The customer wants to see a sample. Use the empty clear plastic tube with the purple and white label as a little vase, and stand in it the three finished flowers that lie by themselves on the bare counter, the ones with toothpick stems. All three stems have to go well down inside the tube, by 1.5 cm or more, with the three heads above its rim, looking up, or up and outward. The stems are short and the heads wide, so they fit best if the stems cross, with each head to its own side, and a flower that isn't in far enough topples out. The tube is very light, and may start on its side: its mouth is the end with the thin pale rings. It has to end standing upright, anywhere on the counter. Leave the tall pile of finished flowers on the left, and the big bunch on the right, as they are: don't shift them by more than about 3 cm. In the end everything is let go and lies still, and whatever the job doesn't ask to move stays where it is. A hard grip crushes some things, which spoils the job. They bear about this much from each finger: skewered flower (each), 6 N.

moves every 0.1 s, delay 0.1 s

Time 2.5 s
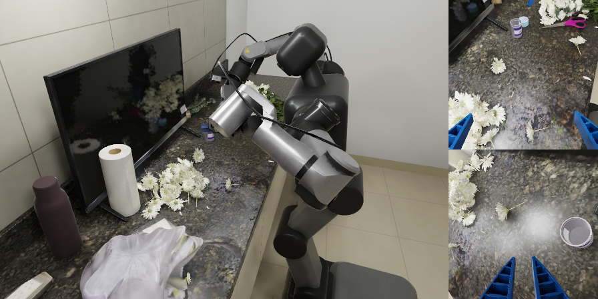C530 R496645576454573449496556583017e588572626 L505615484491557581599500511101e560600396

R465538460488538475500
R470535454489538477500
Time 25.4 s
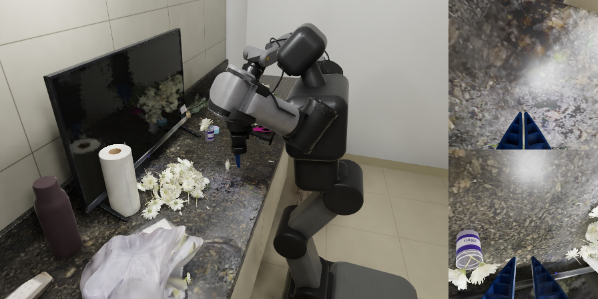C530 R512642564459585466490459409016e593574628 L518663512510599511479513403002e508572444

R518513467480522485500 L499494555536534496500
R512517475485517488500 L498495555538533499500
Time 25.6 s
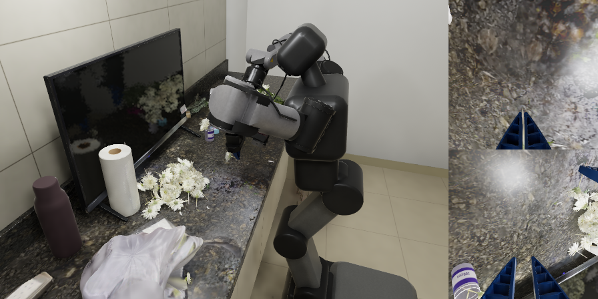C530 R516644557462583460469447421016e593574628 L518662524519593532455538419002e508578438

R506512487493508493500 L499495551537530503500
R504506496 L498494550537526505500
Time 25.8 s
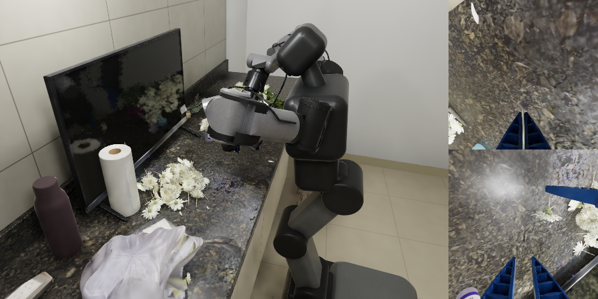C530 R518647554463583457461444427016e591574628 L518661534527582550438555444002e506584435

L499497531523515503500
L499497522517509502500
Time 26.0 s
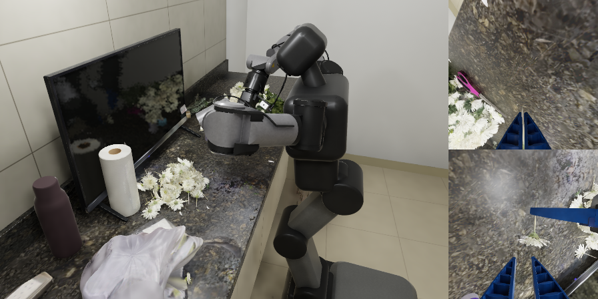C530 R518647554464583457461445426016e591574628 L518660541532573561430562463002e505590435

L499494524520511505500
L499497514512506502500
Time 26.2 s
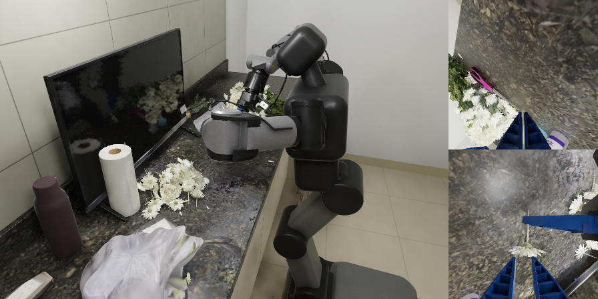C530 R518647554464583457461445426016e591574628 L518659546535565568425563479002e504595434

L500500504
hold
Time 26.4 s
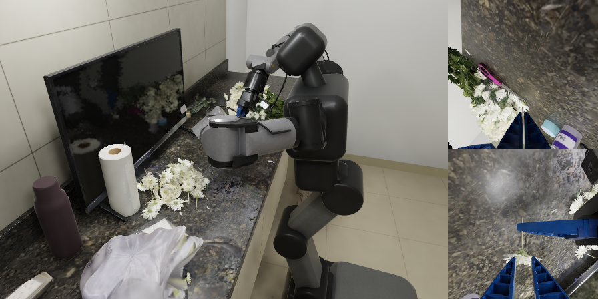C530 R518647554464583457461445426016e591574628 L518659547536563569425564481002e504598434

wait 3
R497511494499501500500
R494521489498502499500
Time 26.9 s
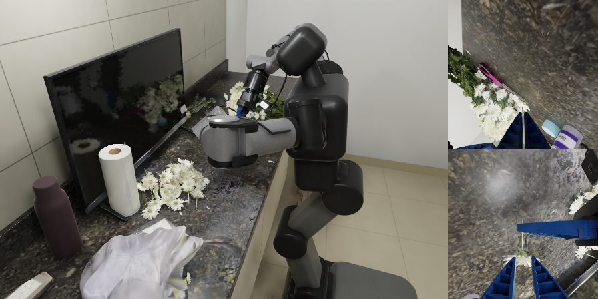C530 R516649553463582457460444427016e589574628 L518659547536563569425564481002e504598434

R496523487
R496520489498501499500
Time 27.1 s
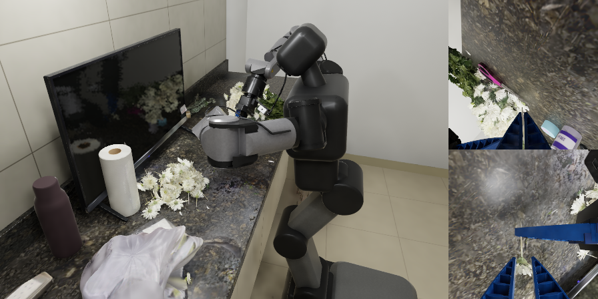C530 R516654550464582457459444428016e585575627 L518659547536563569425564481002e504598434

R497512493
R499507496
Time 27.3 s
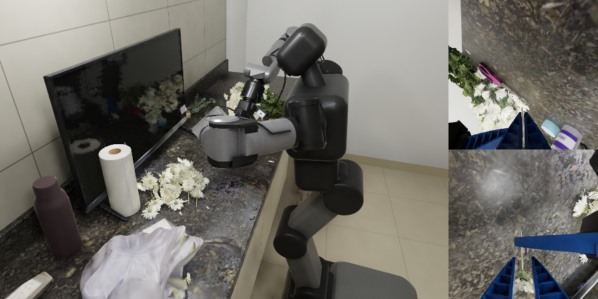C530 R515656549463582456458443429016e583576626 L518659547536563569425564481002e504598434

R499502498500499500489
R500501499500500500489
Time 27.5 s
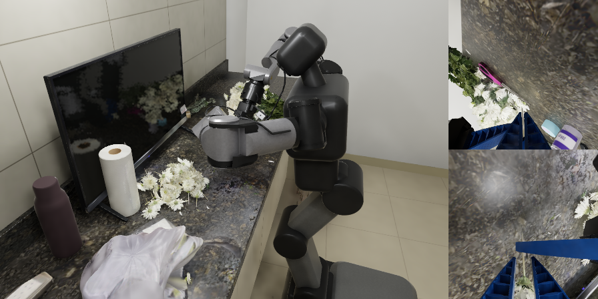C530 R514657549464582456459443429010e582576626 L518659547536563569425564481002e504598434

R500500499500500500495
hold
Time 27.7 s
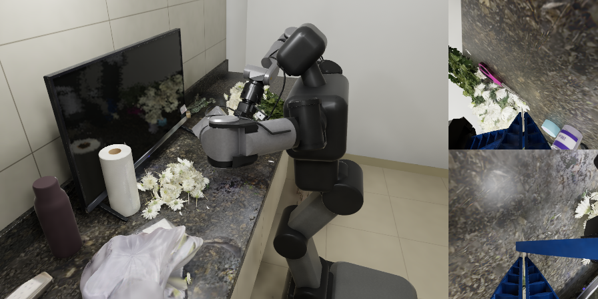C530 R514657549463582456458443429002e582576626 L518659547536563569425564481002e504598434

hold
hold
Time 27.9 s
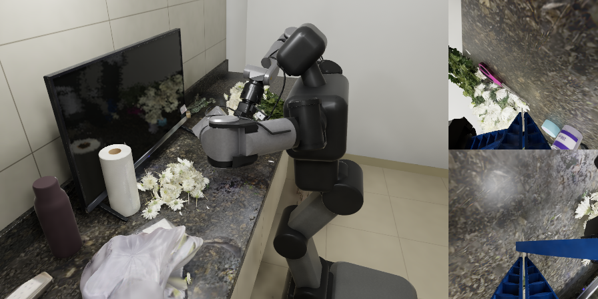C530 R514657549463582456459443429002e582576626 L518659547536563569425564481002e504598434

hold
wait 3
R500500500500500500515
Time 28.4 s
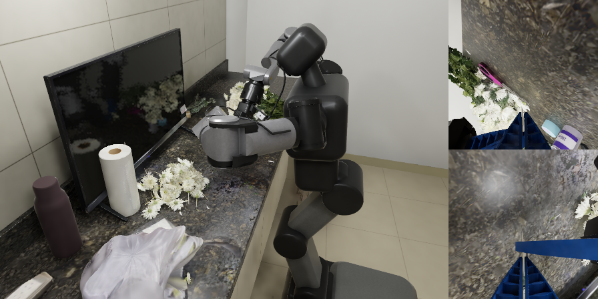C530 R514657549463582456459443429002e582576626 L518659547536563569425564481002e504598434

R500500500500500500515
R499500500500500500509
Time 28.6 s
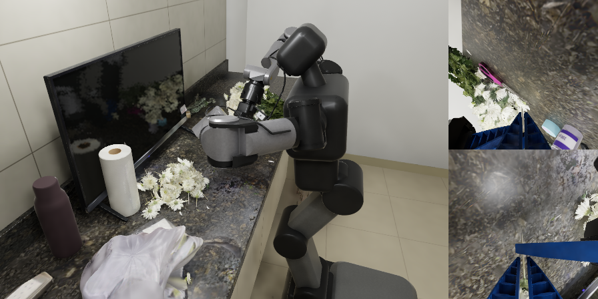C530 R515657548464582456459443429015e582576626 L518659547536563569425564481002e504598434

R499500501
hold
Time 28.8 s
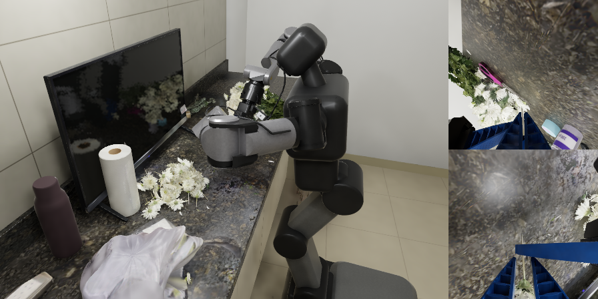C530 R515657548464582456459443429016e581576626 L518659547536563569425564481002e504598434

hold
hold
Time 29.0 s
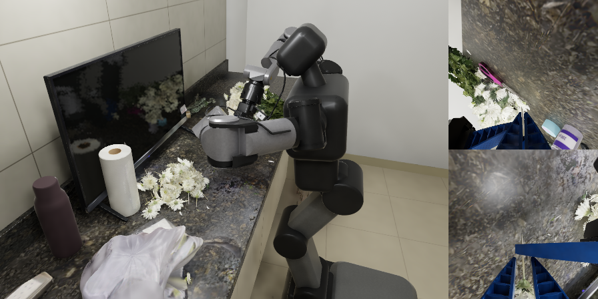C530 R515657548464582456459443429016e581576626 L518659547536563569425564481002e504598434

R500500501500501500489
R500500500500500500489
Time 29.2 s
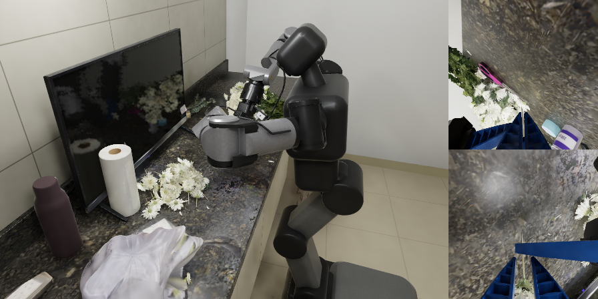C530 R514657548463582456458443429010e582576626 L518659547536563569425564481002e504598434

hold
hold
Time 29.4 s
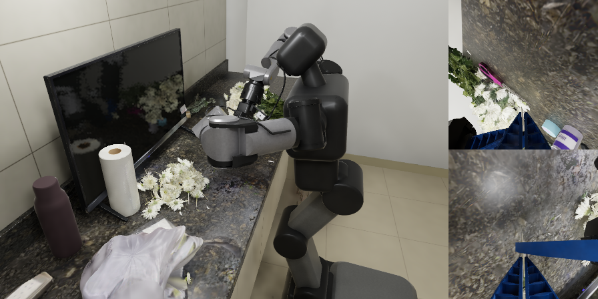C530 R514657548464582456459443429002e582576626 L518659547536563569425564481002e504598434

hold
hold
